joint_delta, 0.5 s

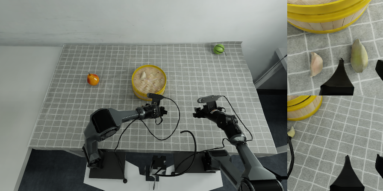R joints 3 55 -28 16 30 -23, 244 -254 131, 59 17 -79, 27 -96 -1, 45. L joints -58 109 -67 33 39 -71, 273 -11 39, 42 -7 -91, -20 -98 -2, 56. Camera -114 32 942, 47 2 -88, 3 -100 -1

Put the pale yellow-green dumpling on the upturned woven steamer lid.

R500500500500500500501 L519535491523467478444
